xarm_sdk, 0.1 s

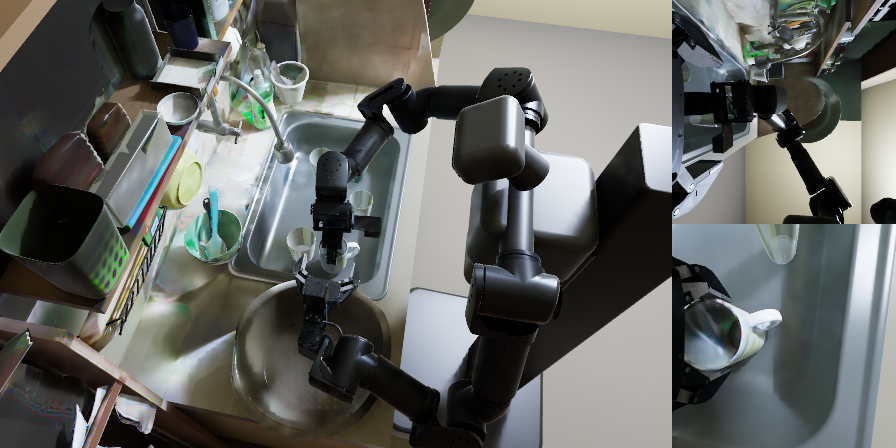R 380 -35 88, 0 0 -100, -11 99 0, 81. L 355 107 328, 0 -100 0, -100 0 -1, 107. Camera 237 624 1336, 11 -51 -85, -98 -21 0
right.set_servo_cartesian([380.4, -35.4, 87.6, -179.8, -0.3, -173.7])
right.set_gripper_position(642)
left.set_servo_cartesian([354.8, 106.9, 327.9, -103.9, -89.5, -165.9])
left.set_gripper_position(850)

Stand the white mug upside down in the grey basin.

right.set_servo_cartesian([374.7, -36.4, 123.3, -180.6, 0.6, -173.6])
right.set_gripper_position(506)
left.set_servo_cartesian([354.8, 107.0, 328.1, -104.4, -89.5, -165.2])
